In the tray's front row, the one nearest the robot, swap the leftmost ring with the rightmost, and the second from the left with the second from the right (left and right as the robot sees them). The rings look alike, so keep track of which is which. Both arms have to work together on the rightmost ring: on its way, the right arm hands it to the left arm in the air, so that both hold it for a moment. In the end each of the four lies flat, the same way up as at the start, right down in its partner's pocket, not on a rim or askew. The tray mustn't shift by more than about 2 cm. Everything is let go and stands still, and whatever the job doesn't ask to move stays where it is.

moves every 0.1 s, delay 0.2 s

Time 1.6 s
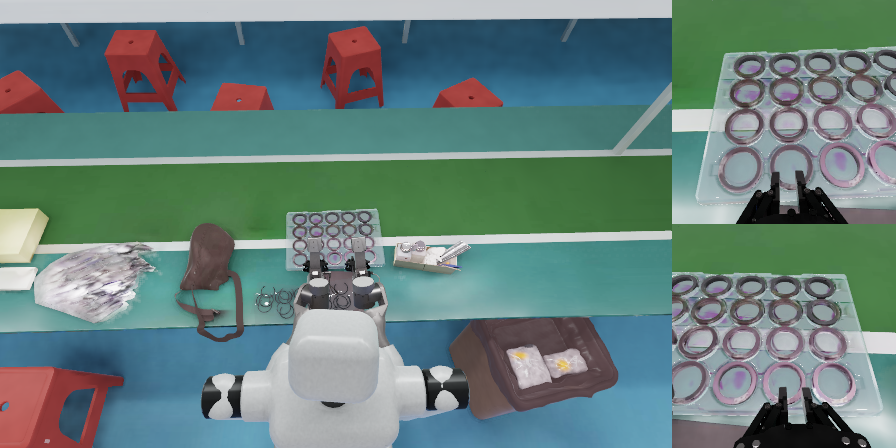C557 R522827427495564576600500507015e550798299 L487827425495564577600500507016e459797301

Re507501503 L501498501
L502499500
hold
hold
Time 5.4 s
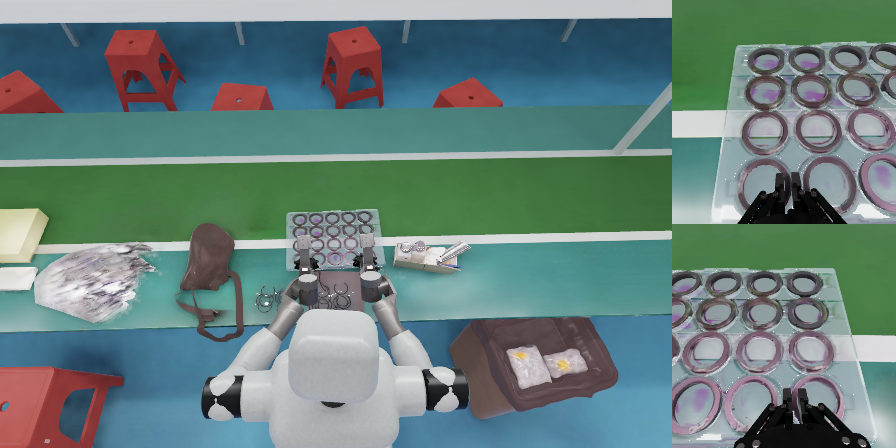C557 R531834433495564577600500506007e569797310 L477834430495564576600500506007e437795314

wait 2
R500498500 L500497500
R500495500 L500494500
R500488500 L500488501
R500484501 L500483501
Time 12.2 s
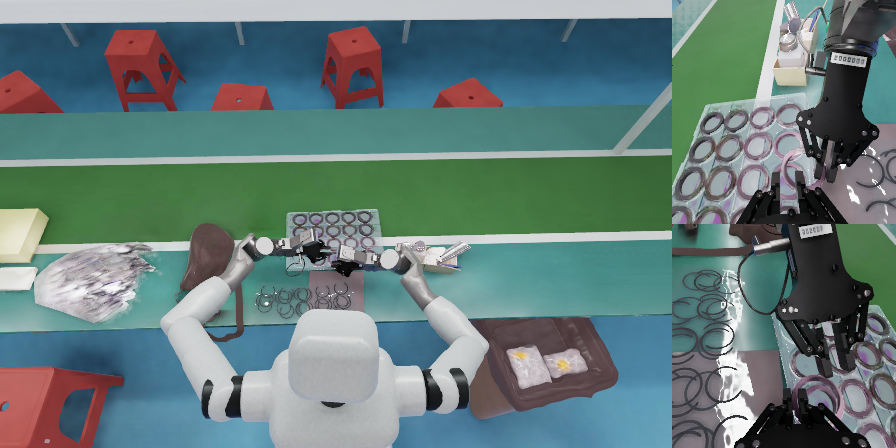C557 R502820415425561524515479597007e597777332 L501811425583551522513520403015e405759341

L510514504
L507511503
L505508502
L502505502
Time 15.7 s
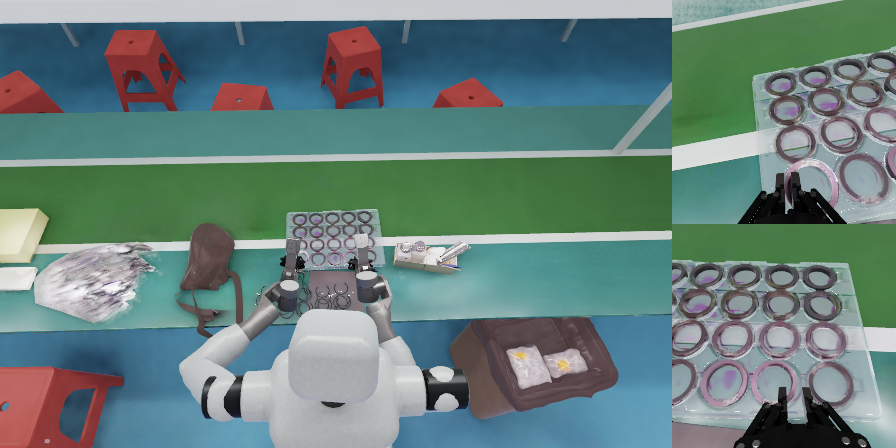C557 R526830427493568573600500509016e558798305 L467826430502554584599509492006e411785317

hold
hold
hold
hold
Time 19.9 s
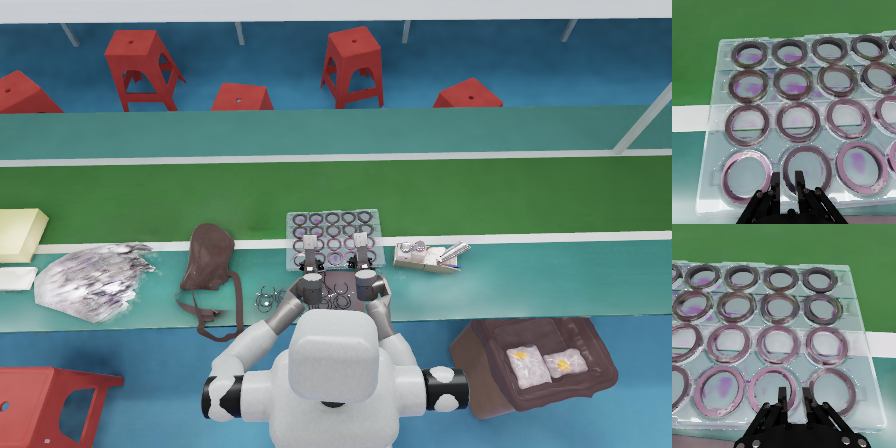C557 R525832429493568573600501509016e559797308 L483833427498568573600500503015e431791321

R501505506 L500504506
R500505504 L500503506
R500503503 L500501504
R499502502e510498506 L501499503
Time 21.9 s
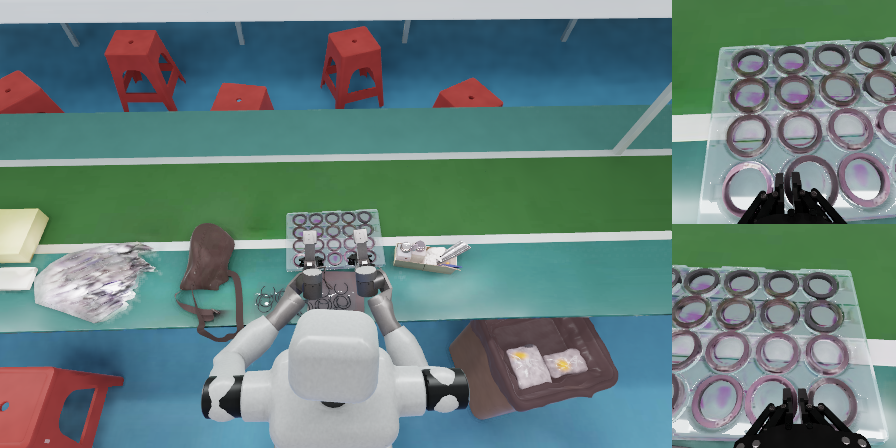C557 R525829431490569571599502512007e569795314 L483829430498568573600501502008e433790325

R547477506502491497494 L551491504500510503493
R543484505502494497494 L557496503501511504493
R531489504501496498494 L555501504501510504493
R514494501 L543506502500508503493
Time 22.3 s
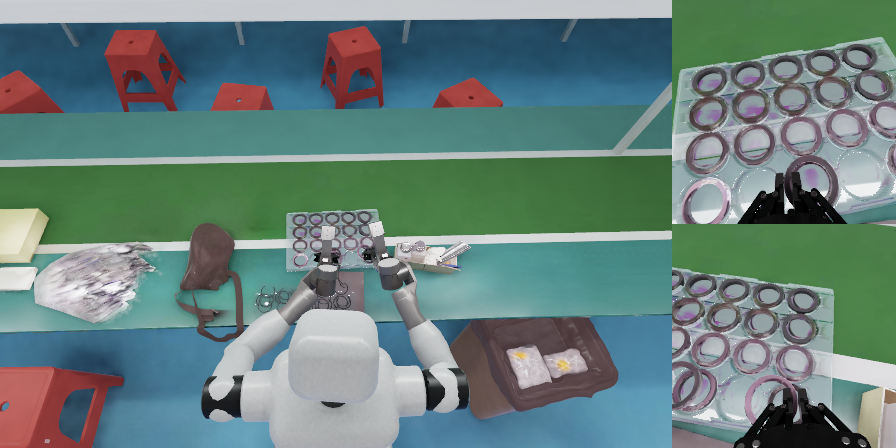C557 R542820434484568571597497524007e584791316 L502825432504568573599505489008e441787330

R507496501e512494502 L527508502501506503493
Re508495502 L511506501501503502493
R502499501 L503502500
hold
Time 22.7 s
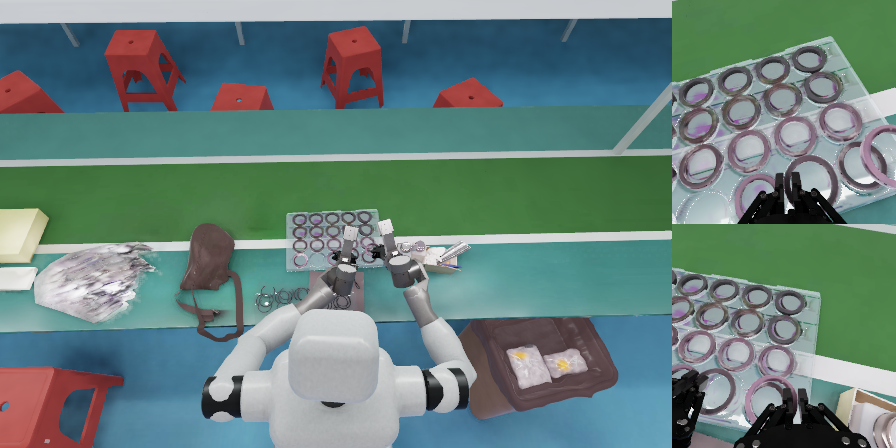C557 R545819434483568571597497526007e591789317 L515828433509568573598509480008e448785334

hold
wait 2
L500504500
L500507499
L500508499
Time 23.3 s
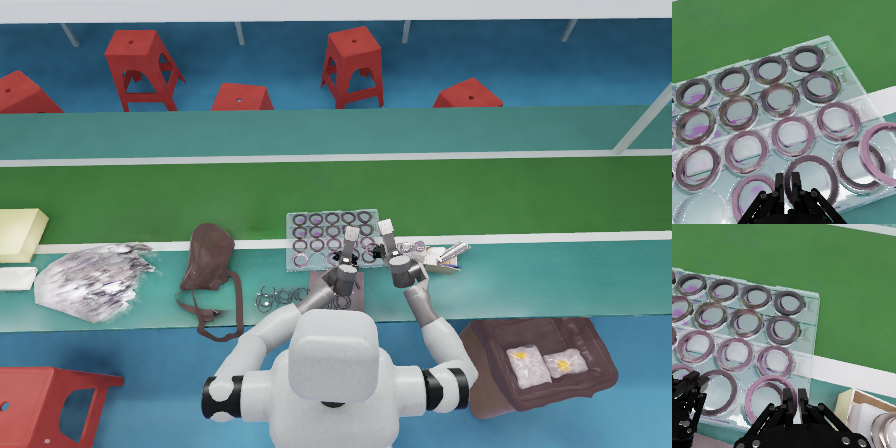C557 R545819434483568571597497526007e591788317 L515828433509568573598509480008e449785334

L500507499
L500508498e497496505
L500508498e496495506
L497506501
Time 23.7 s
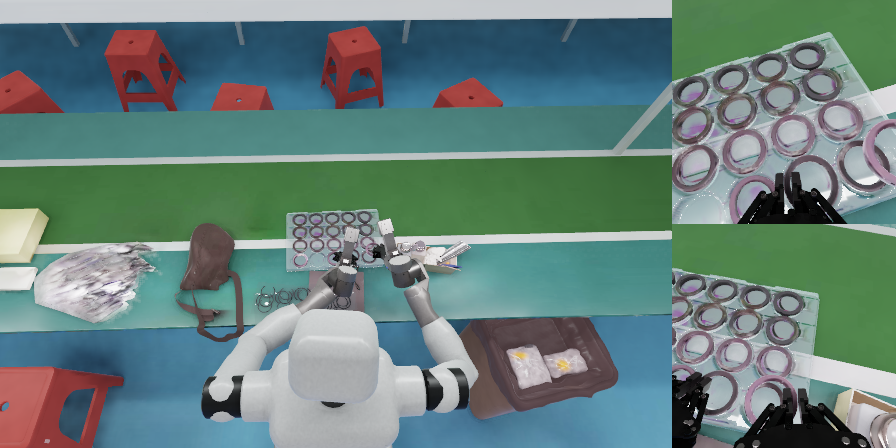C557 R545819434483568571597497526007e592788317 L516831432509568573598508480008e448784335

L497507500
L497506500
L497505499
L497504499
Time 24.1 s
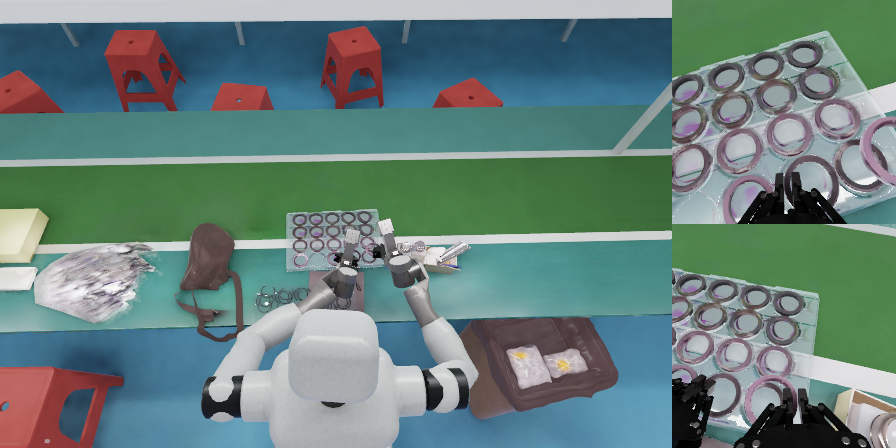C557 R545819434483568571597497526007e592788317 L516831433509567574598508480008e448783336

L497504499
L497504499
L498504499
L498503499
L498503499
L499502499
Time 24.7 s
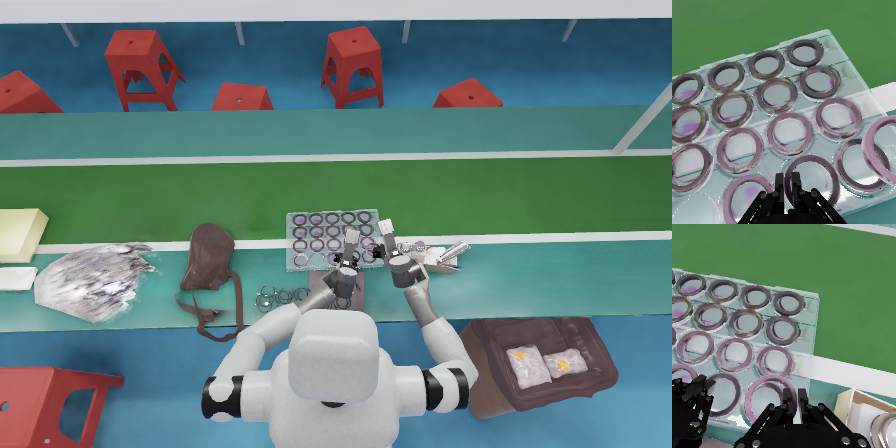C557 R545819434483568571597497526007e592788317 L516832433509567573598508480008e448784336

hold
L503496501
L502497501
L502497500
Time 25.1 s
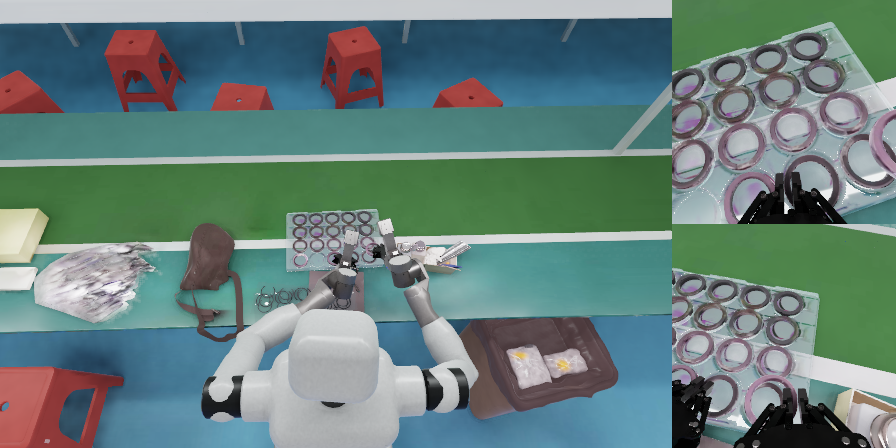C557 R545819434483568571597497526007e592788317 L515834433508568573598509480008e447784336

L502497500
hold
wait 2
L500500501500499500514
L500500500500500500508
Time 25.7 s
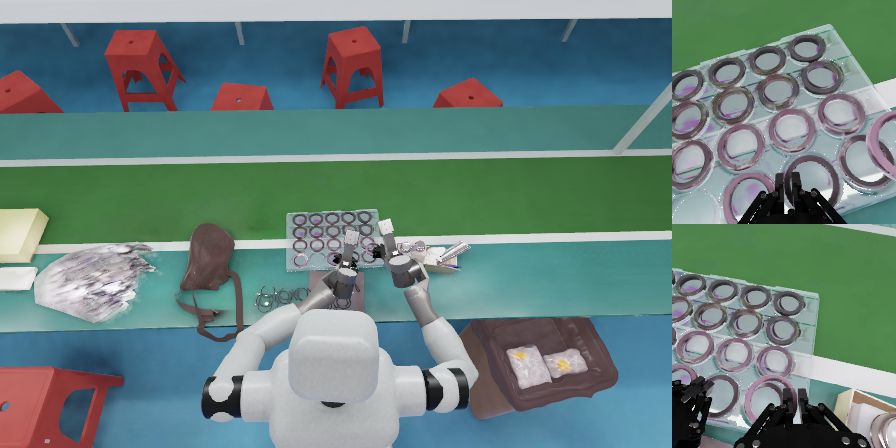C557 R545819434483568571597497526007e592788317 L515833433509568573598509480008e448784336

L500499500500500500505
L499498500
Re508495503 L487487498501499499540e483498503
Re509494503 L475476495502499498540e469500500
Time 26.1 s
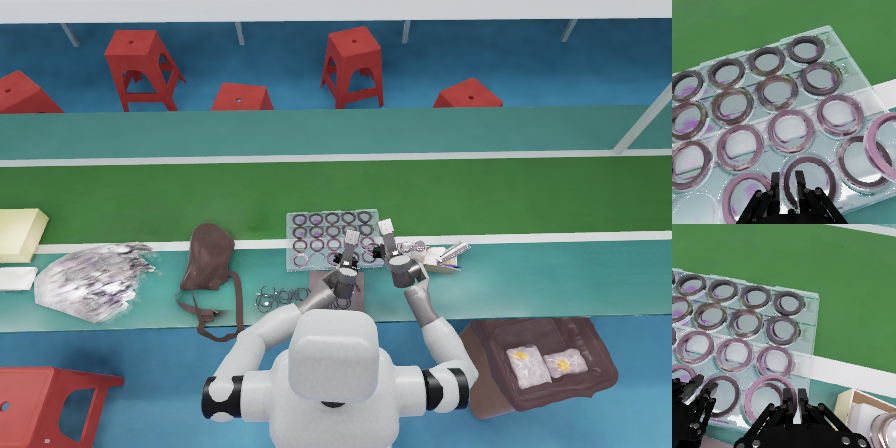C557 R545819434483568571597497526007e592788317 L515832433508568573598509481016e445784335

R495499501 L457472494503499498540
R487500500500499499494 L447475489503499497523
R466502499 L440480487503498498511
R450503499500498499494 L440483486503499498500
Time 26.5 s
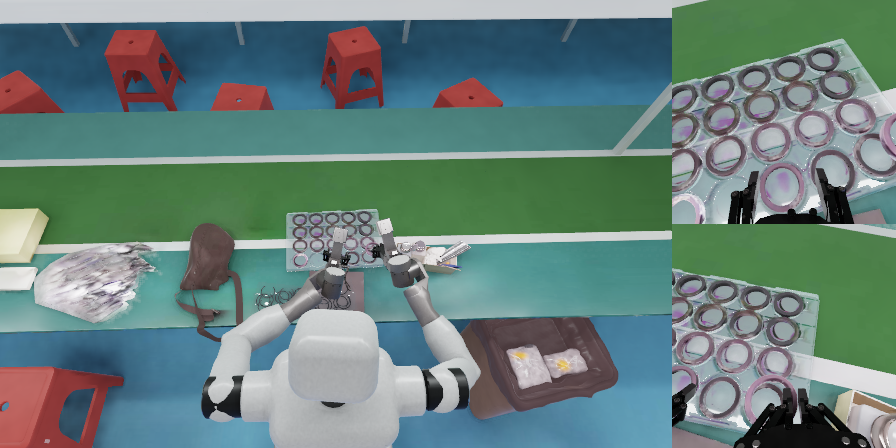C557 R543819434483568571596496527007e590788319 L500822430510565575598506482067e431784332

R439504497 L440484486503499497500e449498467
R442504498500498500494 L438485486503498497500e450494464
R442506497500498499494 L438487486503498497500
R442506497500498499494 L437488486503498498500
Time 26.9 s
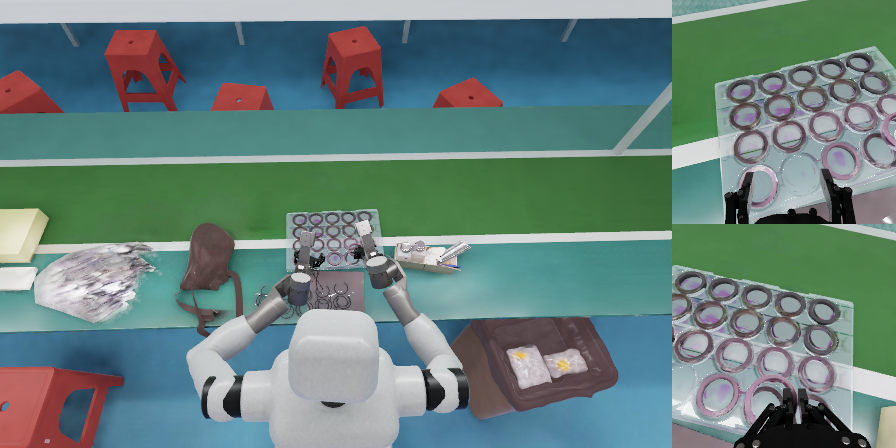C557 R523820434484568571596494528007e578791322 L476814423512561578599502484069e410782320

R442509497500498500494e470498514 L450491489502498499500
R443511497500498499494e471496514 L465495492502499499500
R460514497 L483499495
R473515498500498500494 L492501498
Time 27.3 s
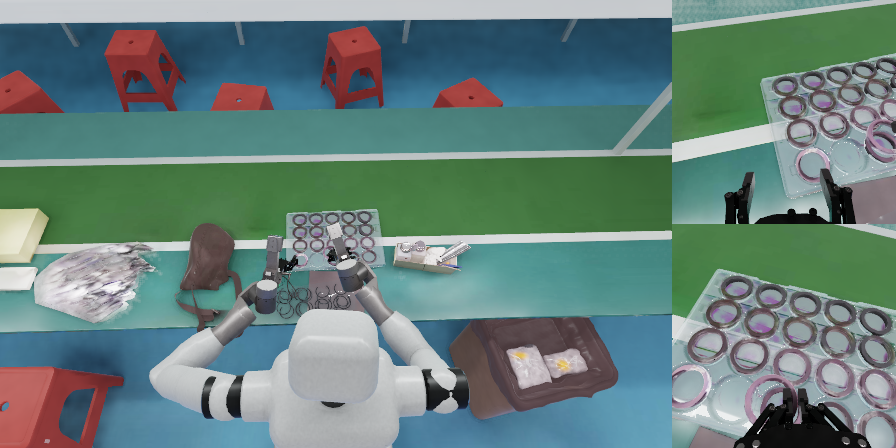C557 R500824432483568571595492530007e565791326 L457810419513557581599499485069e395775310

R491511500 L500501499e502504498
R498504499 Le503504498
hold
hold
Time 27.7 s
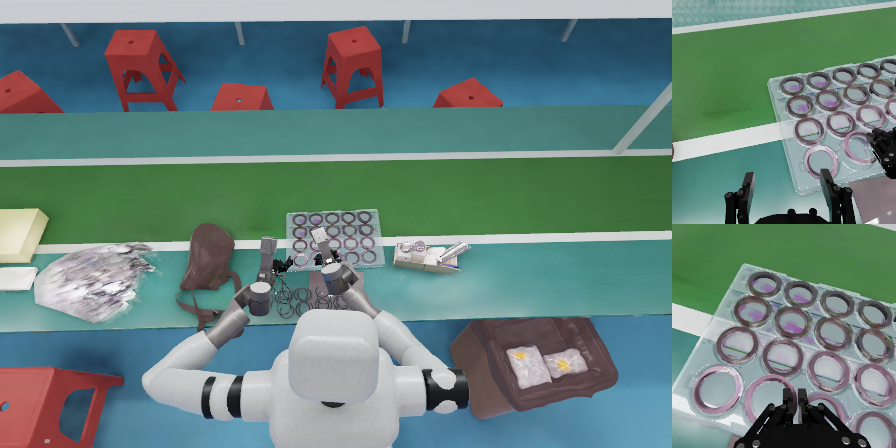C557 R493827432482568571594491532007e560791328 L455810418512557581599500486069e393774307

hold
R500505498
R500508497
R501510497
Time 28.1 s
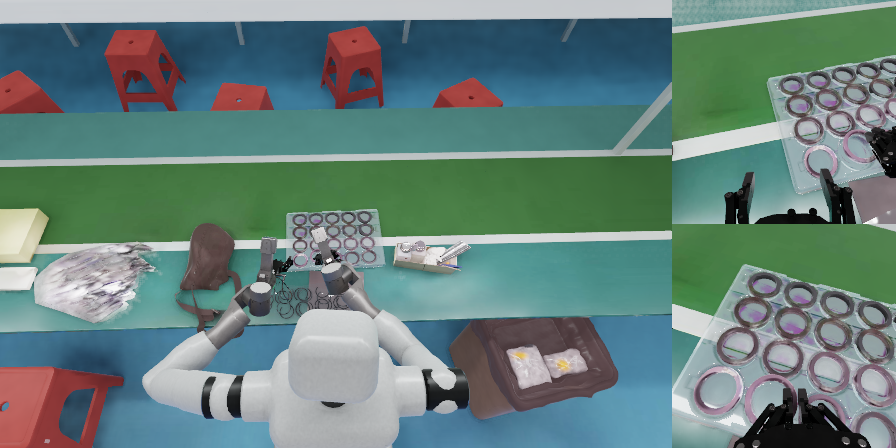C557 R493827432482568571594492532007e560791328 L455810418512557581599500486069e393774307

R501511498
R501511498e506498504
R501510498e507497505
R503505500
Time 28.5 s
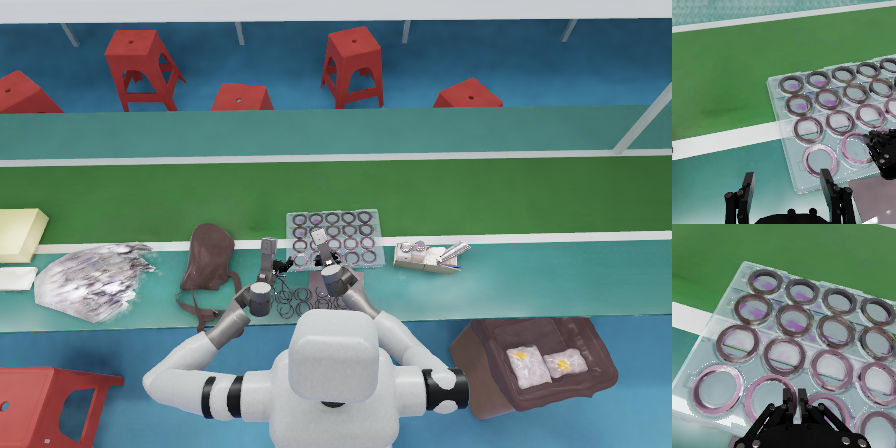C557 R492830431482568571595492532007e561791328 L455810418512557581599500486069e393774307

R502505500
R501506500
R502505500
R502502500
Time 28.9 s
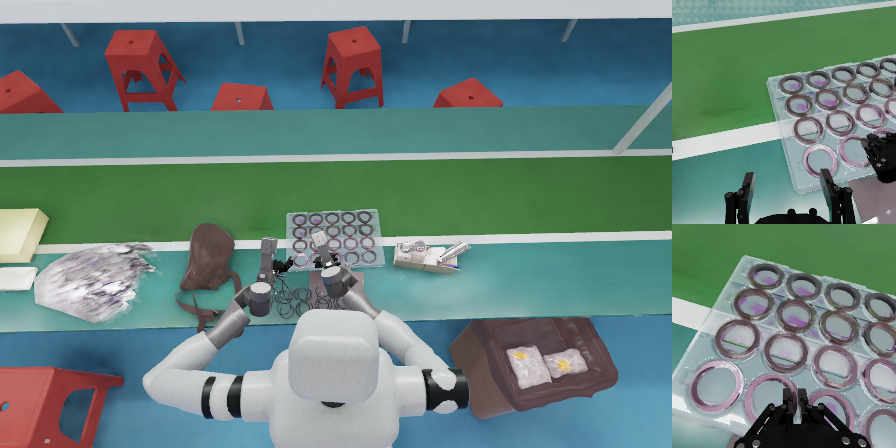C557 R493832431482568571594492532007e562790329 L455810418512557581599500486069e393774307

hold
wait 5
R500500500500500500514
R500500500500500500509
R500499500500500500506
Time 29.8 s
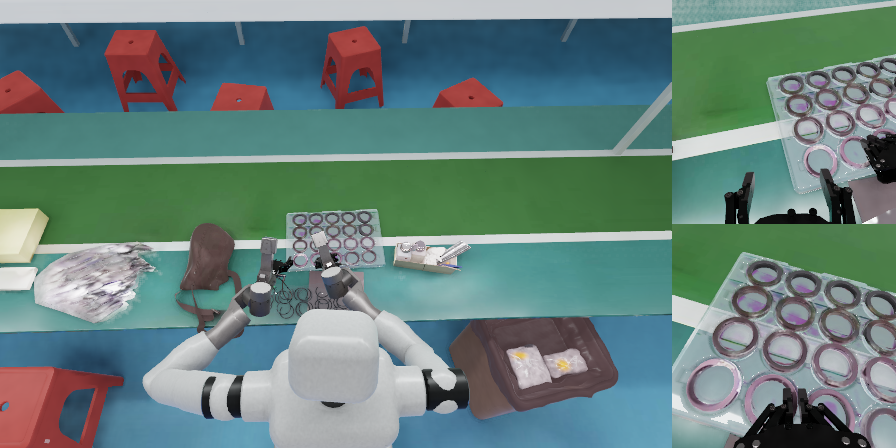C557 R493833431482568571594492532009e563790329 L455810418512557581599500486069e393774307

hold
R504486494500500500540
R509473487500500499540
R515470478500500500540e519504488
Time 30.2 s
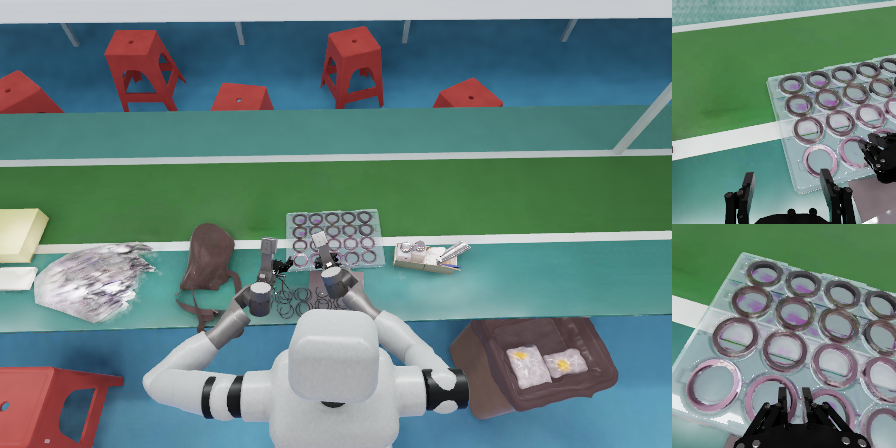C557 R494831430483568571594491532029e564790328 L455810418512557581599500486069e393774307

R520474471500500501522e525506482
R520482475501500500510
R513490480
R507497489
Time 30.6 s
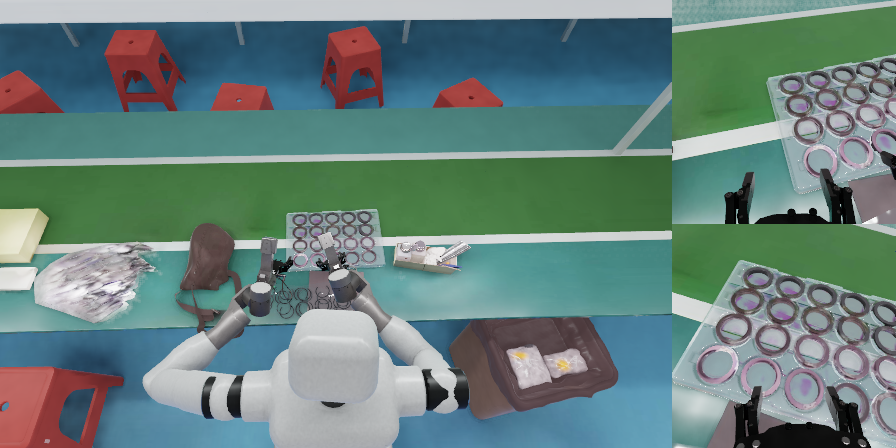C557 R501819421483568572594491531069e570792324 L455810418512557581599500486069e393774307

R502500496
hold
hold
hold
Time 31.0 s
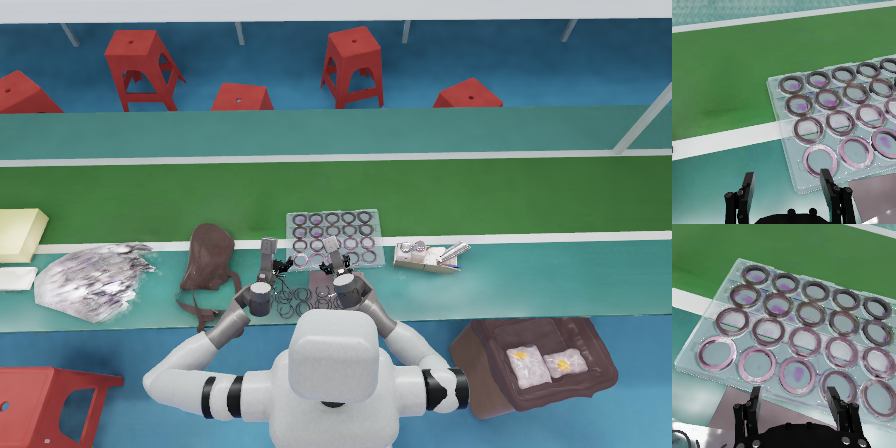C557 R503818419483568572594491531070e573793321 L455810418512557581599500486069e393774307

hold
hold
hold
hold
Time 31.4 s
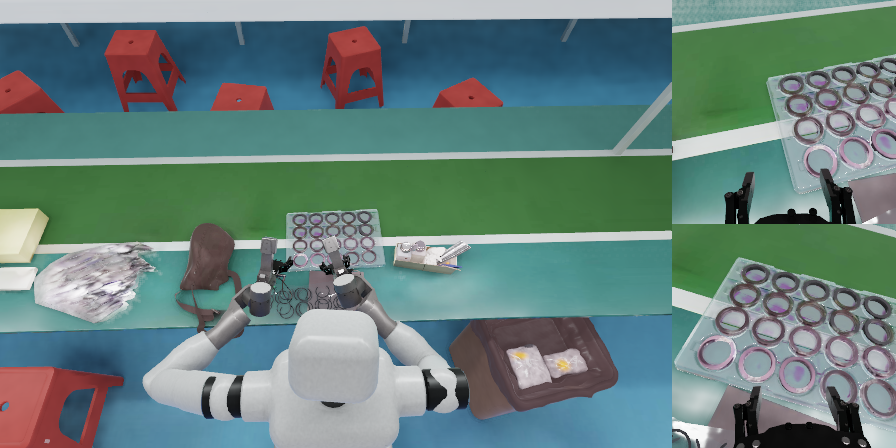C557 R503819419483568572594491531070e573793321 L455810418512557581599500486069e393774307

hold
hold
hold
hold
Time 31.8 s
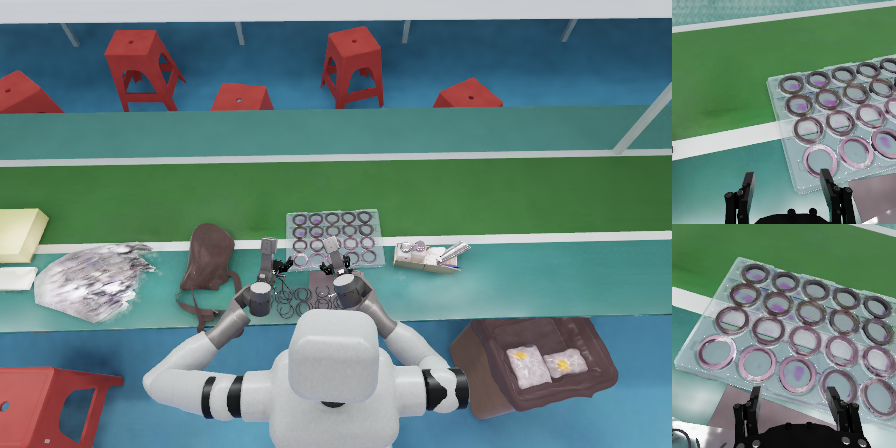C557 R503819419483568572594491531070e573793321 L455810418512557581599500486069e393774307

hold
hold
hold
hold
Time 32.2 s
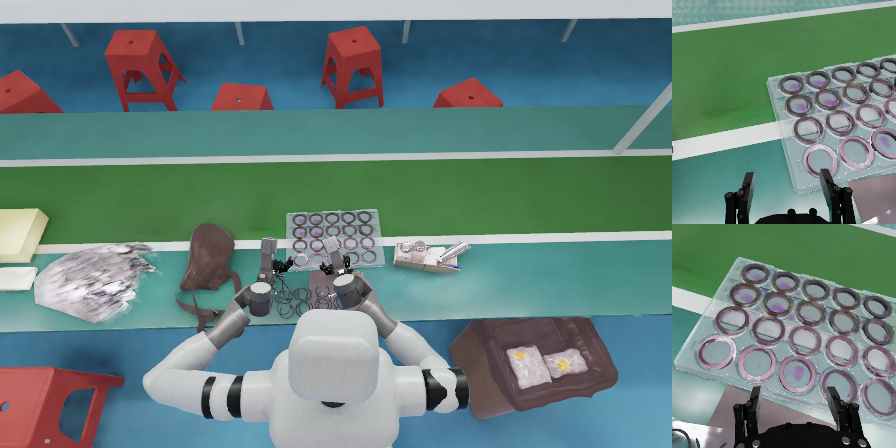C557 R503819419483568572594491531070e573793321 L455810418512557581599500486069e393774307

done
